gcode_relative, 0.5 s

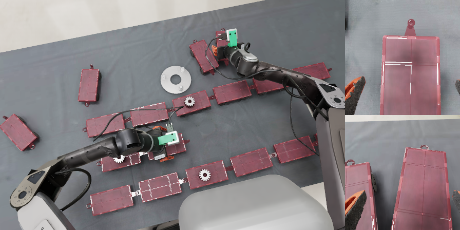R 697 -279 89, 80 -6 -59, -7 -100 0, 91. L 355 64 71, -2 -50 -87, -100 2 1, 98. Camera 214 82 923, 28 -8 -96, -26 -97 0

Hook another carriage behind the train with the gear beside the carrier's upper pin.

T1 G91 G1 X29.6 Y-29.2 Z-13.9 A-0.5 B-0.5 C-7.7 S89.7
T2 G91 G1 X0.0 Y0.0 Z0.0 A0.0 B0.0 C0.0 S98.8
